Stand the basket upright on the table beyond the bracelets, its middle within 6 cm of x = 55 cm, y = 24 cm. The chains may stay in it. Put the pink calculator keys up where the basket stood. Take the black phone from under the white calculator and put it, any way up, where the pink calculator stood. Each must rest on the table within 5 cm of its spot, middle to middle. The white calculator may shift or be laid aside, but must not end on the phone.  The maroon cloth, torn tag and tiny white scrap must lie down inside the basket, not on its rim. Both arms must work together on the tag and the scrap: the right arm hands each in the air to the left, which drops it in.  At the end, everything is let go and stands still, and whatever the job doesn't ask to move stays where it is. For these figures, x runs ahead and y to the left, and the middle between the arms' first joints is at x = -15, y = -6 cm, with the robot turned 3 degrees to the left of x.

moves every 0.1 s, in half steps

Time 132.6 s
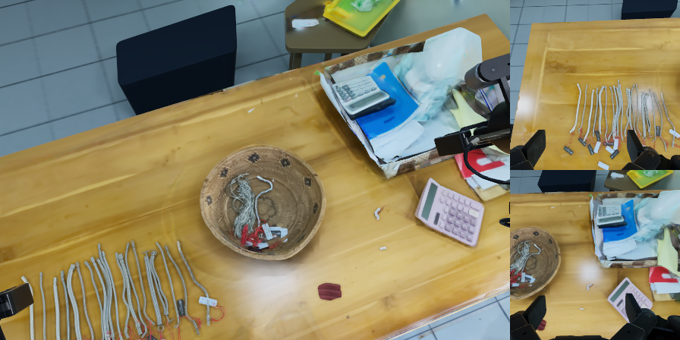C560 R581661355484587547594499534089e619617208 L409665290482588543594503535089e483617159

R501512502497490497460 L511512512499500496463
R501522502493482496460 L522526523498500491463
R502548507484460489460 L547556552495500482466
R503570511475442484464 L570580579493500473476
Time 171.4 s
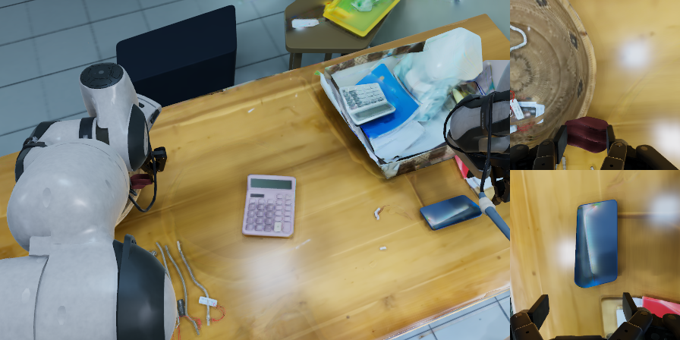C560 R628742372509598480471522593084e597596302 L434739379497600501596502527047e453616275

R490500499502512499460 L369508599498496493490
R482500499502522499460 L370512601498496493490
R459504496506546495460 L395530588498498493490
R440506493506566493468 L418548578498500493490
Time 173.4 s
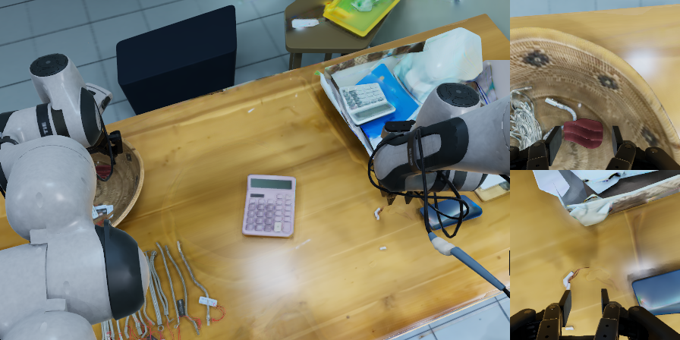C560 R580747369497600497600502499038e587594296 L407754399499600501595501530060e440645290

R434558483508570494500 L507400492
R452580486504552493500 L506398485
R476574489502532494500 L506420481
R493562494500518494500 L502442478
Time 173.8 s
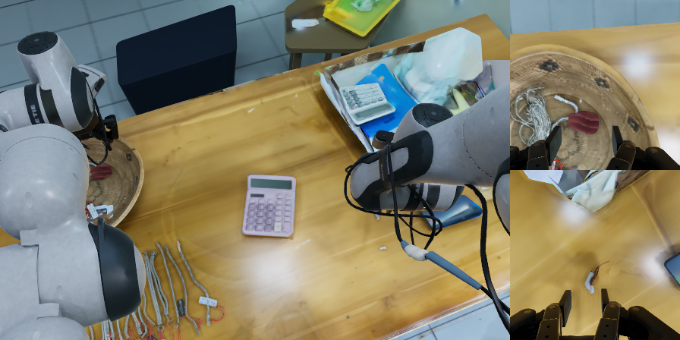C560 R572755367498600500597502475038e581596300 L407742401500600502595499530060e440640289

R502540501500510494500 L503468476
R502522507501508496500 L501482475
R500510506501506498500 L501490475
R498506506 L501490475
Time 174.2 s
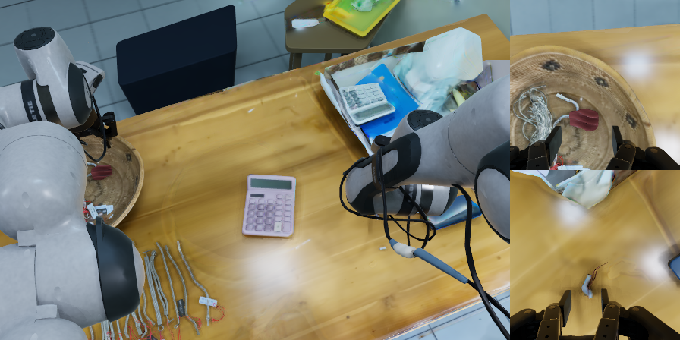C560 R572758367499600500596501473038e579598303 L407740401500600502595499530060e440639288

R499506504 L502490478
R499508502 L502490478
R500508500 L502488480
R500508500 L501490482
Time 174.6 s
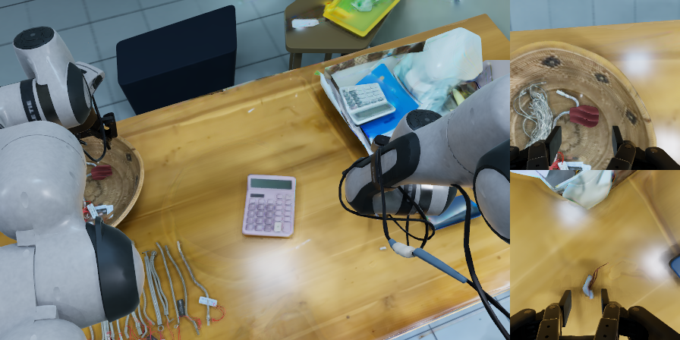C560 R572759367499600500596501471038e579598303 L408739399501600500595499530060e440638288

R502506501 L500492485
L498496491
L499500496
hold
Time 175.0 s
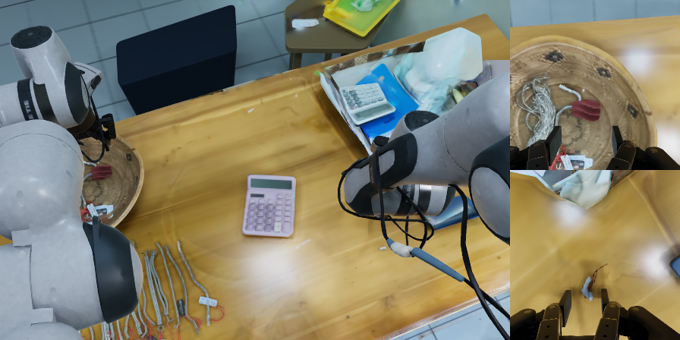C560 R572759367500600500596500471038e578599304 L408738397501600499595499530060e440636287

hold
L501502504
L499500504
L496500505
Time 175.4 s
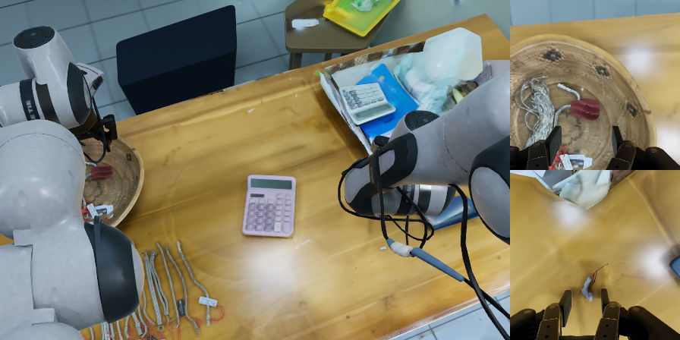C560 R572759367500600500596500471038e578599304 L408739397501600499596500529060e441636287

L496500505
L496500505
L496500505
L496500505
L498500506
L498500506
L498500506
L499500504
L499502504
L501502504
L501502504
R500500500500500500489 L499504502
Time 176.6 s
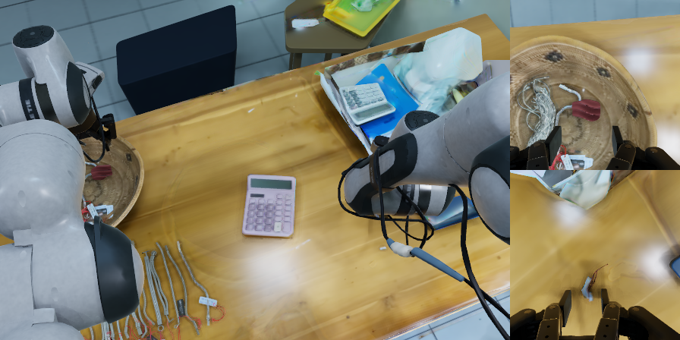C560 R572759367500600500596500471037e578599304 L408738397500600499595500530060e441636287

R499502498500502500489 L499504502
R499506498500504500492 L499504502
R499508498 L499504502
R501510498 L499504502
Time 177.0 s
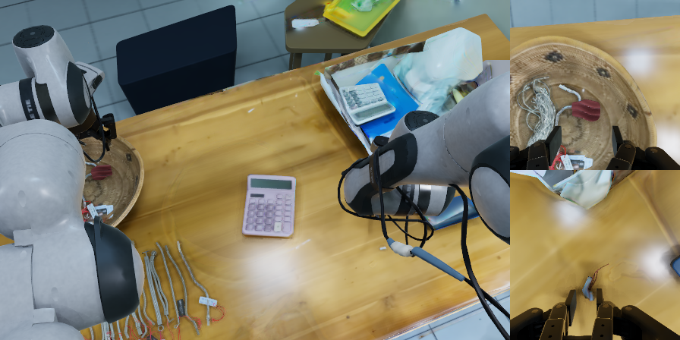C560 R572759367500600500596500471027e578599304 L408738397500600499595500530060e441636287

R501512498500506500500 L499504502
R501514498
R501514496
R501516496
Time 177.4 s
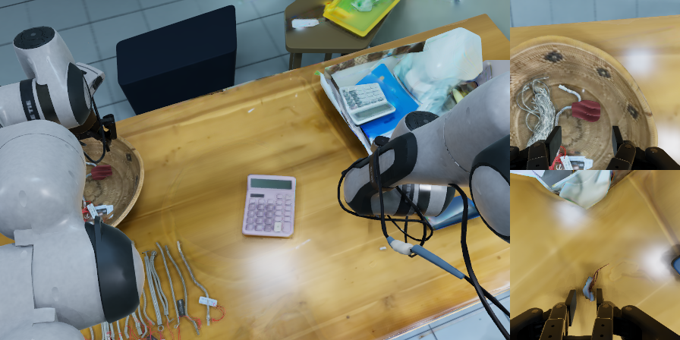C560 R572760367499600500595501470027e578599304 L408739397500600499595500530060e441637287

R501516496
R503516497
R502514499
R502512499
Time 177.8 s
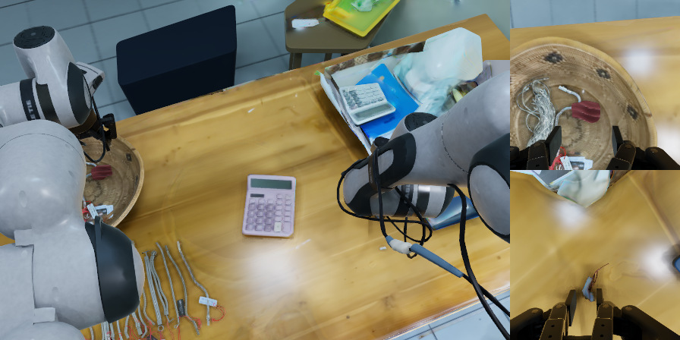C560 R572760367499600500595501469027e578599305 L408739398500600499595500530060e441637287

R502512499
R501512498
R501510498
R502508501
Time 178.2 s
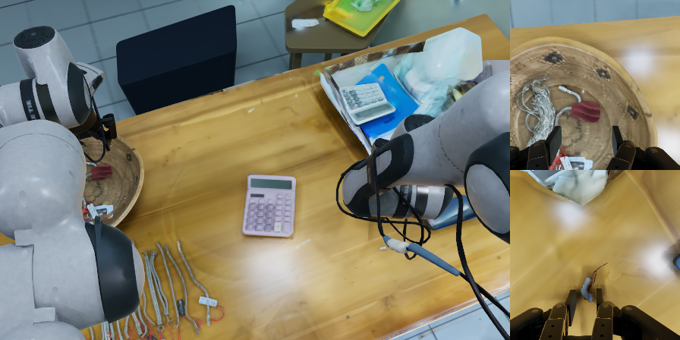C560 R572762367499600500595500468027e578600305 L408739398500600499595500530060e441637287

R501504502
hold
R499498504
hold
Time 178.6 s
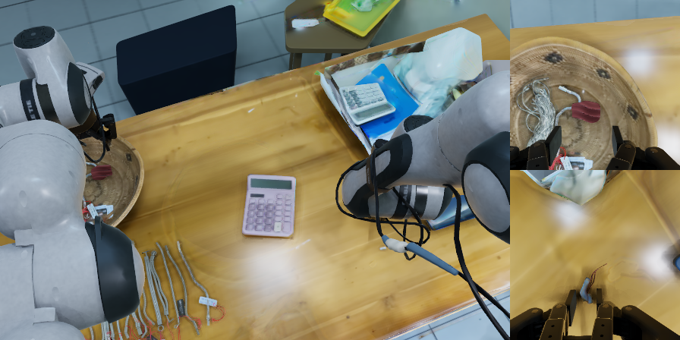C560 R572762367500600500595500468027e577600306 L408739398500600499595500530060e441637287

hold
hold
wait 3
R500498500
R500498500500500500473
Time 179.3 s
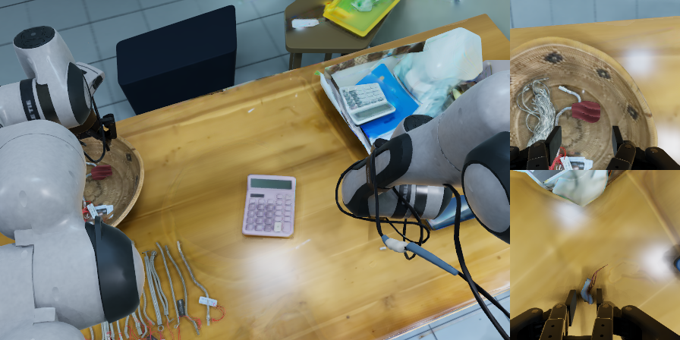C560 R572762367500600500595500468025e577600306 L408739398500600499595500530060e441637287

R500498500500500500473
R501498498500500500476
R501498498500500500487
R501498498500500500489
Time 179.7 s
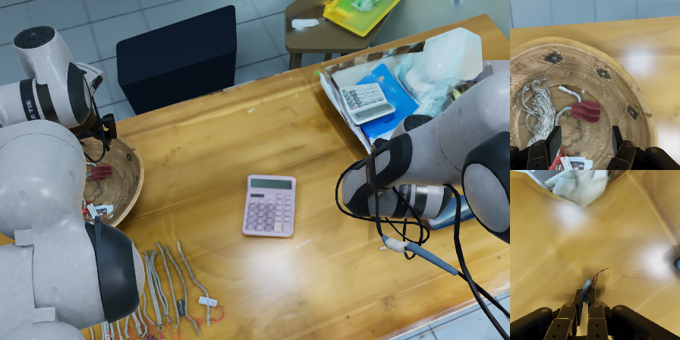C560 R572762367500600500595500468011e577600306 L408739398500600499595500530060e441637287

R501498498500500500489
R501498498500500500489
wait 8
R499486498 L520498496500502494460
R499472498 L541496495501504490460
R494444500502494501490 L589490489502510478463
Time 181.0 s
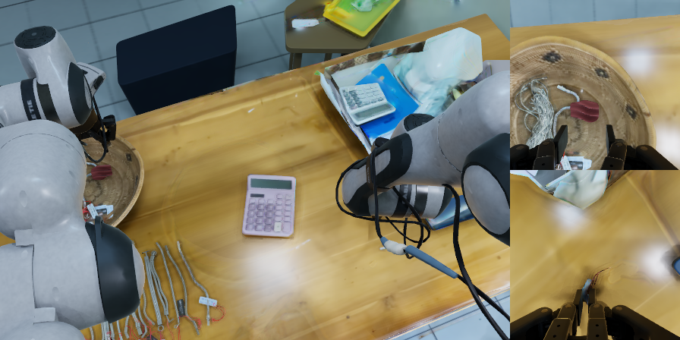C560 R572761368500600501595500469011e578599304 L409739398501600499596499529042e441637287

R487420500503488503490 L634486485503514468473
R467422505512468510490 L666480476504520457483
R450432508520450516490 L679472467503522455493
R441448510528434519490 L678468461503522453500
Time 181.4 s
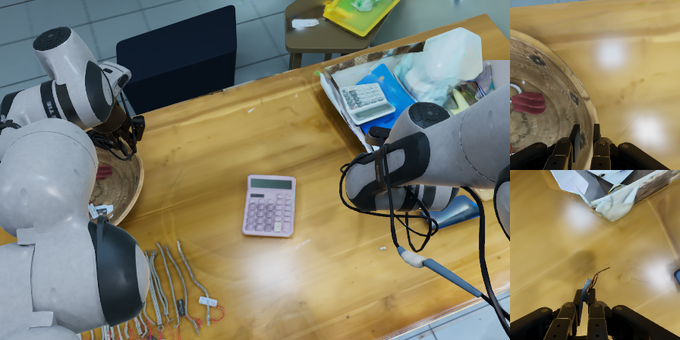C560 R567751370495600506599506486011e582595297 L432738398518598500596483522019e443634286

R437460517532426520490 L675466458503522453500
R441466522534422518490 L673466458506522452500
R450470527533424516490 L671468457506522452500
R465474527528440512490 L620472462504516466500
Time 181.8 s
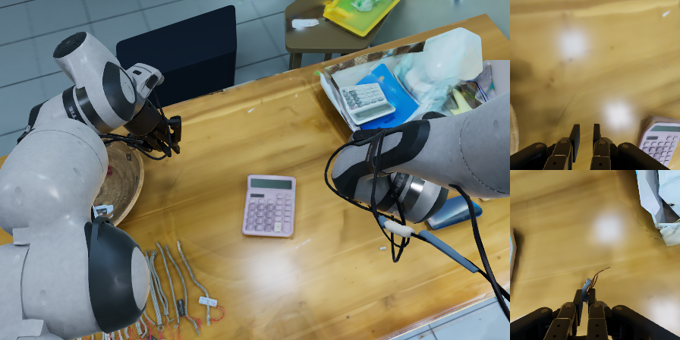C560 R558747371481597515596516522011e583594295 L457736396538592499592462513020e444630285

R461472534530438513490 L620472462504516466500
R469476535524454511490 L578476469503512476500
R458476536525446514490 L601472468505514470500
R447474537526436516490 L622470467506516464500
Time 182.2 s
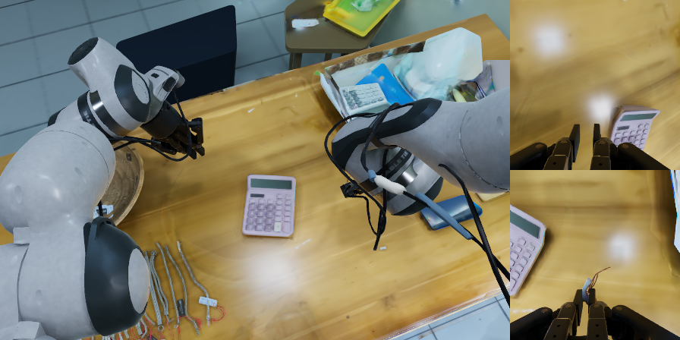C560 R553744374470593520585517550011e584594295 L471734393549587497587451507020e444630284

R436470539532426520490 L653468464506518458500
R433468543534422520490 L665468463507520456500
R433470545534422520490 L669470465507520456500
R433472543534422520490 L664474469506520458500
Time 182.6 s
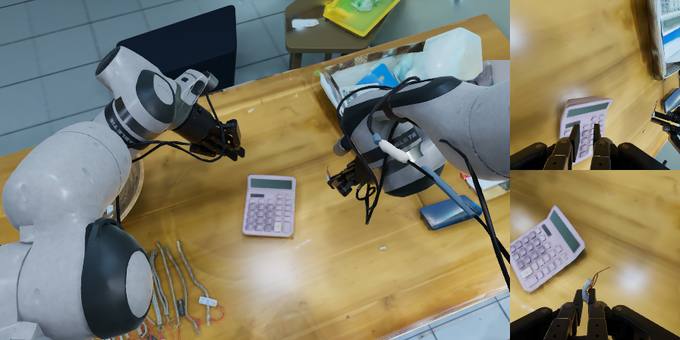C560 R543739377453586519556513581011e586594296 L496730389565576493576435498020e446630285

R434476541533422522490 L658480474506518458500
R441482539528432519490 L636490478505514468500
R450490535525440516490 L618498483505508476500
R466498530517456511490 L592502492505504485500
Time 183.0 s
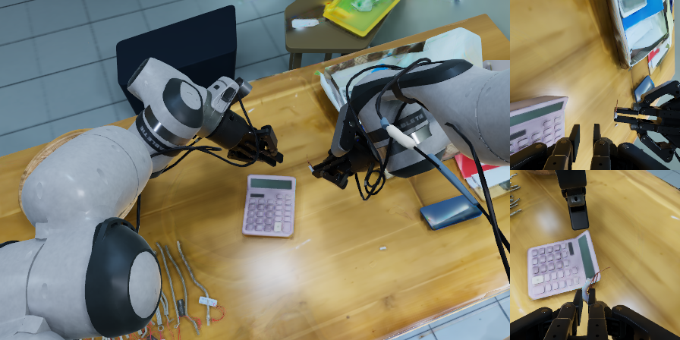C560 R534734381439578513525504597011e587595298 L515729385574566487566425493020e448633286

R476504524512468508490 L575504499505500491500
R489508517505480504490 L557504504506498495500
R496510513501488502490 L543502509507498496500
R499510510500494500490 L528500510505496497500
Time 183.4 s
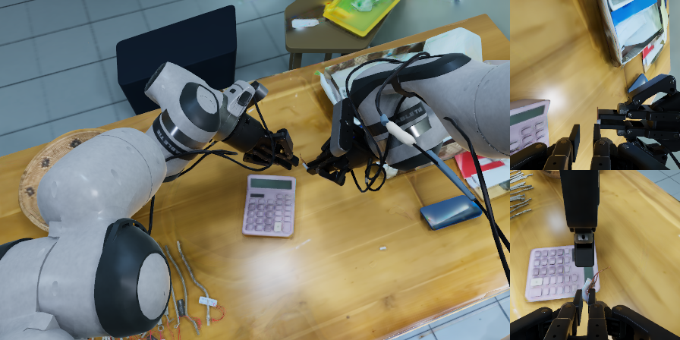C560 R531734383436577510515500599011e587596301 L523730384575565486564424492020e450634287

R502510509 L517500511505496497500
R503508509 L513498512505496497500
R503508509 L511498512505496497500
R502508509 L511500512505496497500
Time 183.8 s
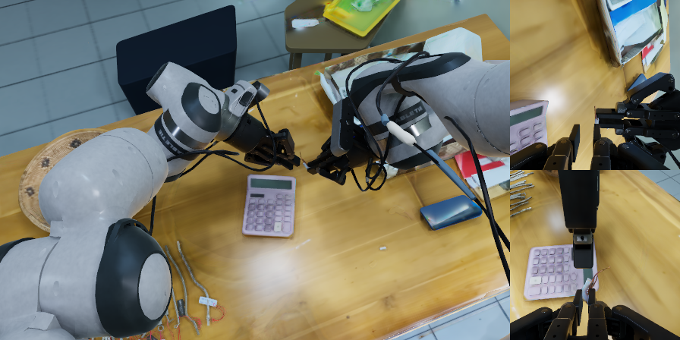C560 R532734383437577509514500599011e587596301 L523730384575565487564424492020e450634287

R500506506 L511500512505496497500
R499504504 L512500508505496497500
L510500503
L506500500
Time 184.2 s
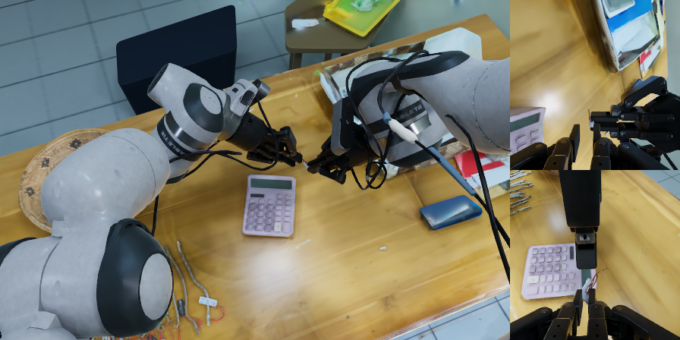C560 R532735384436577509513500599011e588597303 L525730386576564489564423492020e451634287

L501502496
L497502495
L497500495
L497500495
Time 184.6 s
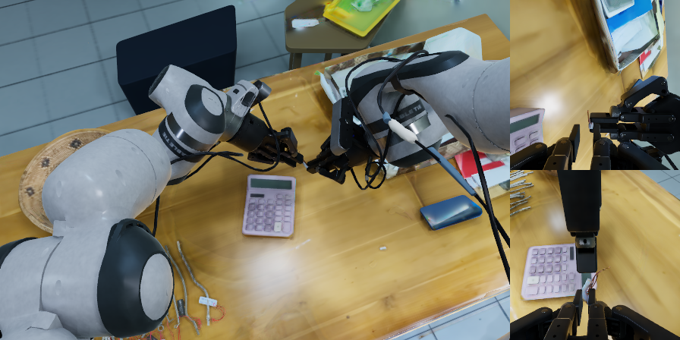C560 R532735384436577509513500599011e587597303 L525730385576564490564423492020e451634287

L497498497
L497496497
L497496497
L497496497
L497496497
L505500497
L512502495
L514504496
L518506497
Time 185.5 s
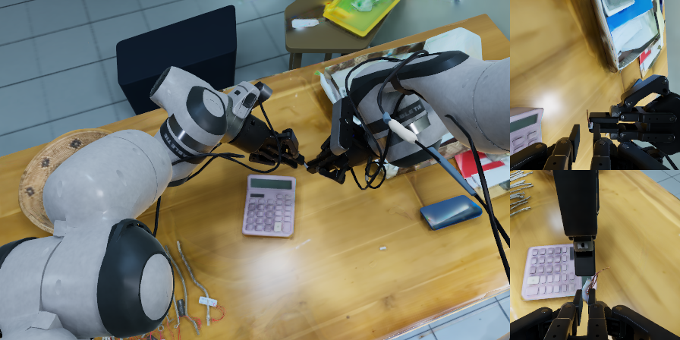C560 R532735384436577509514500599011e587597303 L526731385576564490563423492020e451634287

L518508497
L517508499
L517510499
L516510501
